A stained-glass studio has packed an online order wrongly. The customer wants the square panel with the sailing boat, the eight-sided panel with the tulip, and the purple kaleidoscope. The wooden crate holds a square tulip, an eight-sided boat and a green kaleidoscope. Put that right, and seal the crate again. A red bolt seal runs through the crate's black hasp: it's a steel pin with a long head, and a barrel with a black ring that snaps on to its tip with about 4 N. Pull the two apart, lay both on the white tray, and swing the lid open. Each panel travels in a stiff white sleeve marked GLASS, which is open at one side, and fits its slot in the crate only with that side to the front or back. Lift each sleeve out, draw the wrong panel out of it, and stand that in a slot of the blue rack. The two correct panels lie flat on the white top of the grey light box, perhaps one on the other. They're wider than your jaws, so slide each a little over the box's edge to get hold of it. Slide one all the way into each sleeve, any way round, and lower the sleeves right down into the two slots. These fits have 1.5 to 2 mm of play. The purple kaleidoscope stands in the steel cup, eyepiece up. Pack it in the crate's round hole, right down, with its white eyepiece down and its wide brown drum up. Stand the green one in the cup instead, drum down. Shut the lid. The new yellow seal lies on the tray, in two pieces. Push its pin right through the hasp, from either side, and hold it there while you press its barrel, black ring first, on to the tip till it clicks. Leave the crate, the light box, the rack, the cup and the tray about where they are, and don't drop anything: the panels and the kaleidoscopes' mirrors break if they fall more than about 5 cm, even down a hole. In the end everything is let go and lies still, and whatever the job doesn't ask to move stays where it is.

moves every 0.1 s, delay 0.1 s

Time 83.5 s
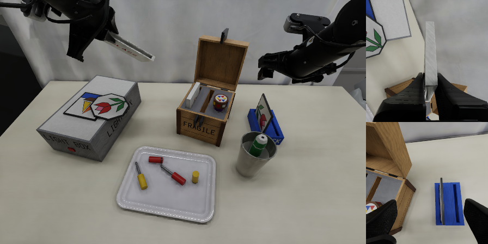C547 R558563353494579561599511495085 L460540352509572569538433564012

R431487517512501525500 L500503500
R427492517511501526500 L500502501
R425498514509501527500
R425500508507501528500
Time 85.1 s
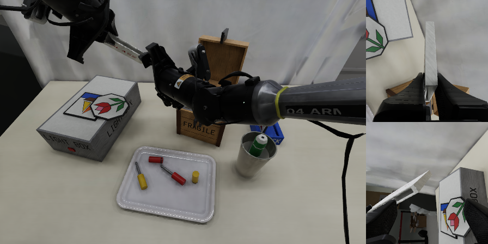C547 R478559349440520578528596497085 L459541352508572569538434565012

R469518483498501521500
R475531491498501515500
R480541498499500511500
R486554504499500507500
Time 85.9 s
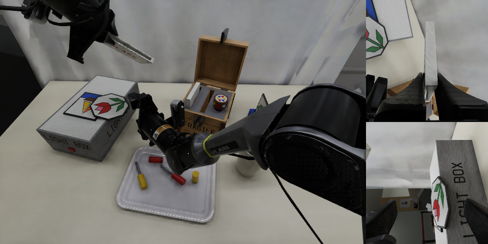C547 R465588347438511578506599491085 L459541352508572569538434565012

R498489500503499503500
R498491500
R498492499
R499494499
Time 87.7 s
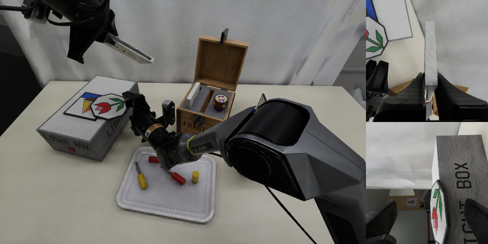C547 R458591355437503578501600497085 L459540352508572569538434565012

R486513505497500497494
R488513502497500497488
R490512500498500497491
R494511499498500497500
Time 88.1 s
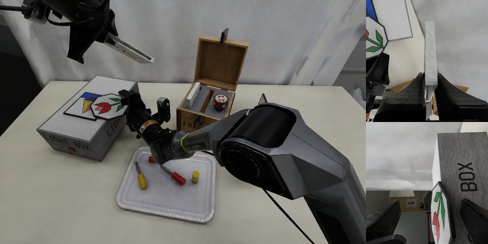C547 R454591358438503578500600496072 L459540352508572569538434565012

R496509498498500497500
R497507497497500497500
R498506497497500497500
R498505497498500498460
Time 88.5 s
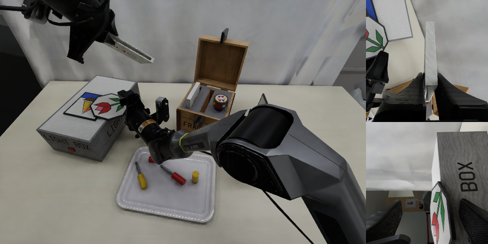C547 R454591358438504578501600496072 L460540352508572569538434565012

R497504497498500498460
R497503497499500498460
R497503497499500499461
R497503497499499499474
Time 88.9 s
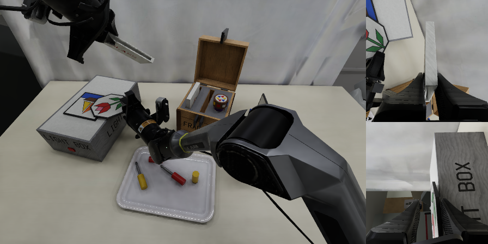C547 R454592358438505579502600495017 L460540352508572569538434565012

R497503497499499499492
R498502497499500499495
R498501498499500499496
R499500499500500500495
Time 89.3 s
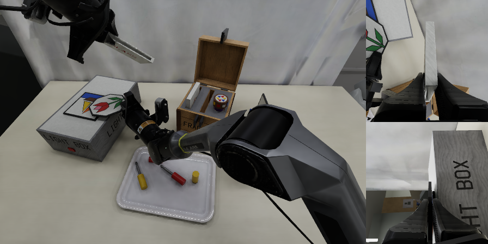C547 R453593357438507578503600494005 L460540352508572569538434565012

hold
hold
R504486497
R506472493
R512462491503500497496
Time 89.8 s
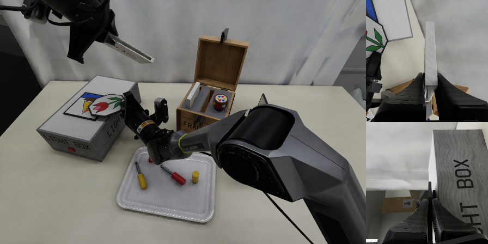C547 R453591356438507578503600494005 L460540352508572569538434565012

R516460491507499494496
R524466492514498487496
R530472494520498481496
R534477493526497477496
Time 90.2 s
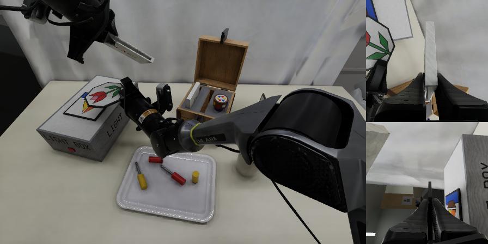C547 R457577353437505577511599503005 L460540352508572569538434565012

R538476493529497475496
R537476488531496476496
R536476485531495476496
R533479479531494477496
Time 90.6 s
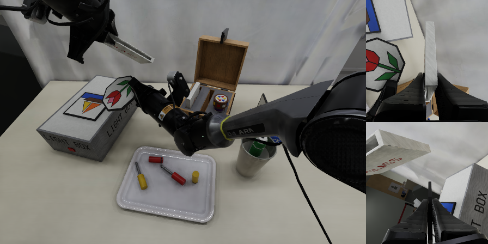C547 R468570350433501574536588532005 L460540352508572569538434565012

R531481475531494477496
R528483472531494479496
R526483471530494480496
R523482471530494480496
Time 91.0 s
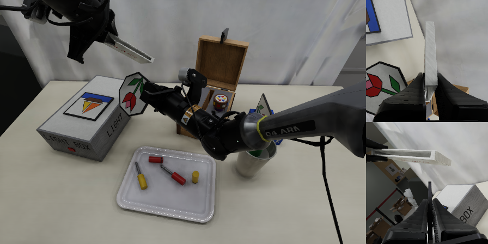C547 R477563341427495568552561560005 L460540352508572569538434565012

R520481471530493481496
R517479472530493481496
R514478473530493482496
R510475475530494482496
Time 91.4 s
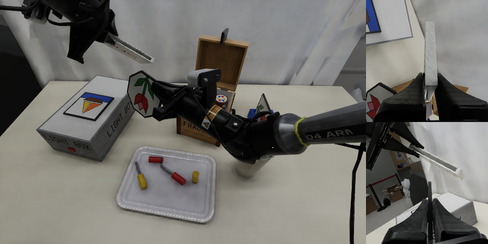C547 R483557332420492559555527579005 L460540352508572569538434565012

R508474477529494482496
R504471482530495482496
R501470486529496481496
R500466492531498480496
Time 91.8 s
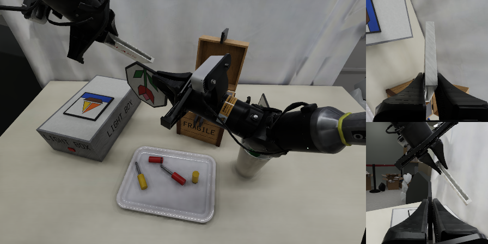C547 R484546324414489549550488586005 L460540352508572569538434565012

R501461496532500481496
R503462500531502482496
R504465502530504483496
R499482511520504488496
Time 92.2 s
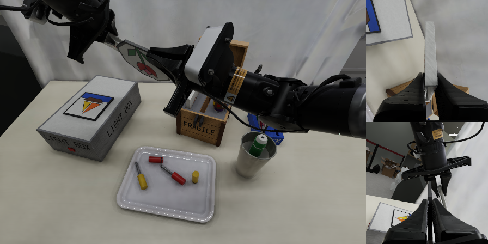C547 R484534322411491544542449575005 L460540352508572569538434565012

R494497519512503492496
R494505517504502496496
R497509513
R500509508
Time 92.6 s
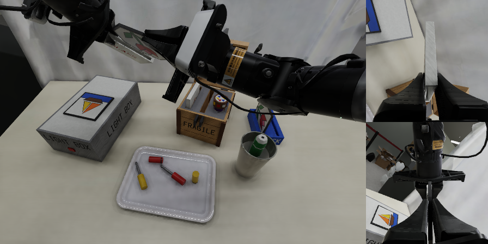C547 R482530325411491544539434565005 L460540352508572569538434565012

R500506506
R501505506
R501505505
R501505505
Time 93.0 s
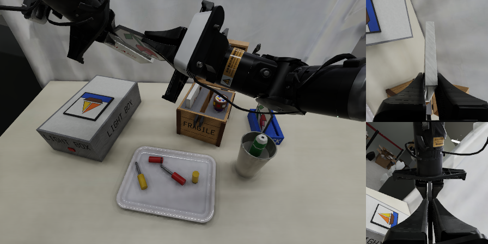C547 R482530326411491544538434565005 L460540352508572569538434565012

R501504503
R500502502
hold
hold
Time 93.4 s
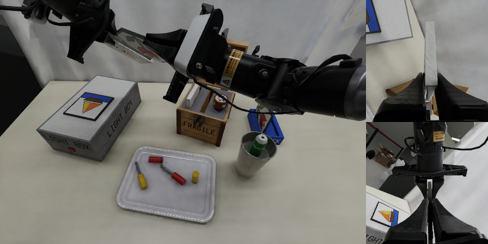C547 R482531327411492545538434565005 L460540352508572569538434565012

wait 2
R498498500
R496496501
R495495501
R494495501499499499496
R494497500
R495499498
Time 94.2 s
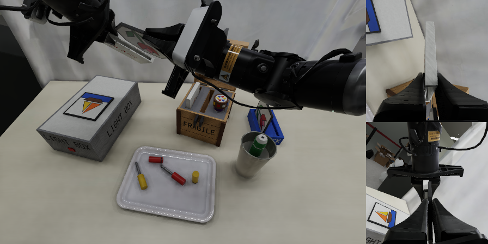C547 R482530328411493546539435565005 L460540352508572569538434565012

R496501497
R497501497
R497501497
R497500497
R497500497
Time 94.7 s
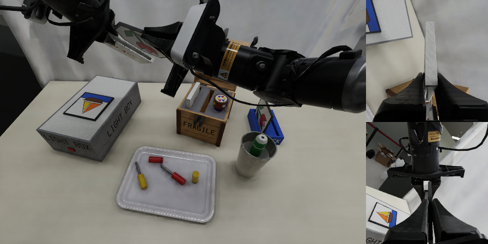C547 R481530328411493545538435565005 L460540352508572569538434565012

R498500498
hold
hold
hold
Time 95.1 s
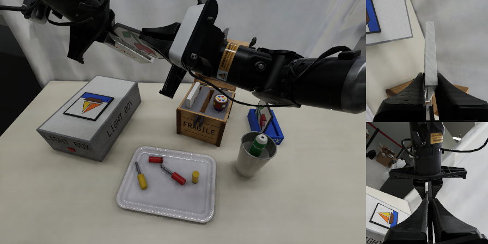C547 R481530328411494545538435566005 L460540352508572569538434565012

R499500500
R498500500
R497501502
R496502504
R498501504
R499500502
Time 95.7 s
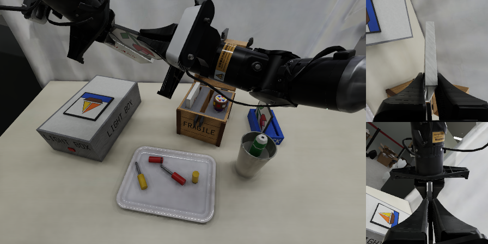C547 R480531328410494544537435566005 L460540352508572569538434565012

R499500504
R497501506
R498501505
R498501505
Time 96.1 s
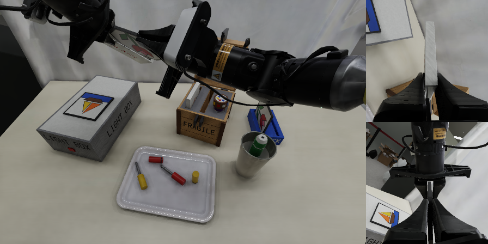C547 R479531329410495544537435566005 L460540352508572569538434565012

R497500506
R498499505
R497500506
R497501507
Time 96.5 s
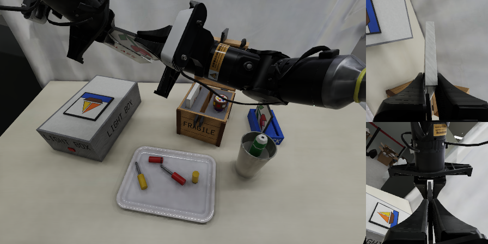C547 R478532330410494544537435566005 L459541352507572569538434565012

R497502507
R496502506
R496502506
R496502506
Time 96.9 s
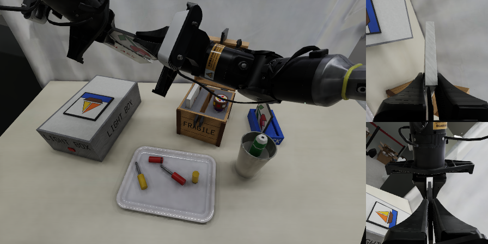C547 R477533333411495545537435566005 L459541352507572569538434565012

R496501506
R496501506
R496501505
R496501505
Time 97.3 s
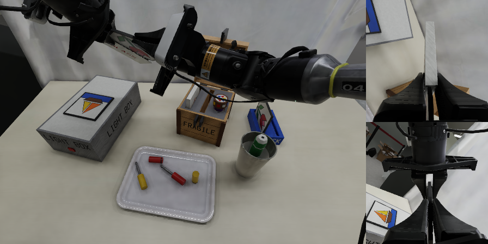C547 R475534335411495545537435566005 L459541352508572569538434565012

R496501506
R496501505
R495500505
R495501506
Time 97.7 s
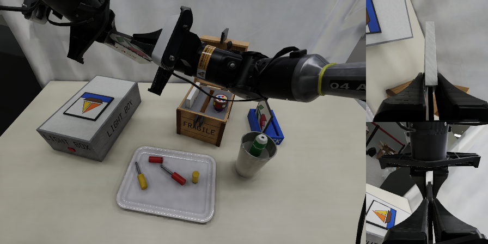C547 R474535337411495545537435566005 L459541352508572569538434565012

R496502506
R496502506
R496502506
R496501506
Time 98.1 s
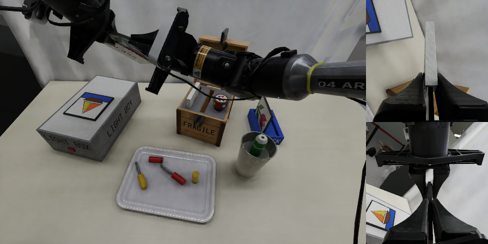C547 R472537339411495545537435566005 L460541352508572569538434565012

R496502506
R496502506
R497501505
R497502506
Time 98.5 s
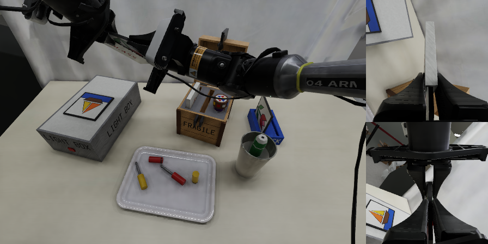C547 R471538341411495545537435566005 L460541352508572569538434565012

R496502506
R496502506
R496502506
R496502506
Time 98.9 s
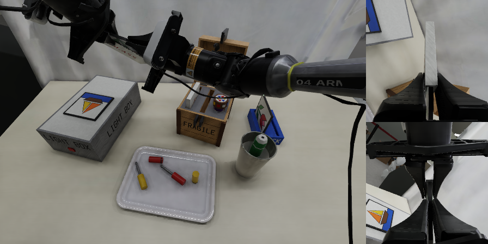C547 R469539343411495545537435566005 L460541352508572569538434565012

R497501506
R497501506
R496502506
R496502506
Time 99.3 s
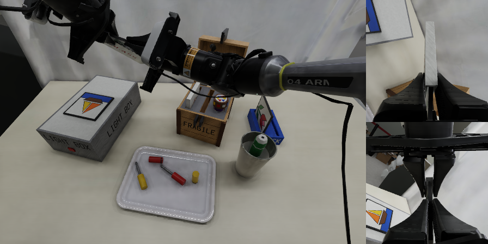C547 R468540345411495545537435566005 L460541352508572569538434565012

R496502506501500501495
R496502506
R497501505
R497502506
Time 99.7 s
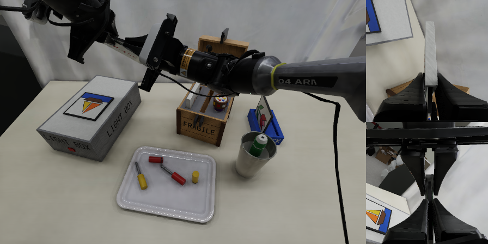C547 R467541347411495545537435566005 L459541352508572569538434565012

R496502507
R497503507
R499503506 L503500498
R500503505 L504501497
